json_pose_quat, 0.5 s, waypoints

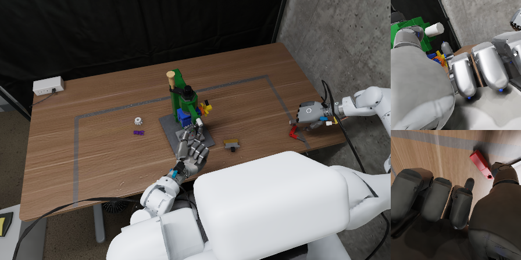R 386 -504 60, 22 -21 -95, -71 -70 -1, 33, tips -64 -141 233, -60 -184 233, -30 -144 134, -9 -147 131, 10 -154 122. L 373 -9 266, 59 -53 61, 11 -70 -71, 33, tips -62 147 224, -62 191 226, -30 153 127, -9 155 124, 10 161 115. Camera -82 119 993, 52 -14 -84, -27 -96 0
{"right": {"position": [0.386, -0.504, 0.060], "rotation": [0.056, 0.912, -0.380, 0.146], "gripper": 0.033, "thumb": [-0.064, -0.141, 0.233], "index": [-0.060, -0.184, 0.233], "middle": [-0.030, -0.144, 0.134], "ring": [-0.009, -0.147, 0.131], "little": [0.010, -0.154, 0.122]}, "left": {"position": [0.373, -0.009, 0.266], "rotation": [0.168, -0.267, 0.351, -0.882], "gripper": 0.033, "thumb": [-0.062, 0.147, 0.224], "index": [-0.062, 0.191, 0.226], "middle": [-0.030, 0.153, 0.127], "ring": [-0.009, 0.155, 0.124], "little": [0.010, 0.161, 0.115]}}

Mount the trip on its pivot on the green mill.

{"right": {"position": [0.386, -0.504, 0.061], "rotation": [0.059, 0.912, -0.379, 0.146], "gripper": 0.035}, "left": {"position": [0.388, -0.024, 0.278], "rotation": [0.167, -0.267, 0.352, -0.881], "gripper": 0.032}}
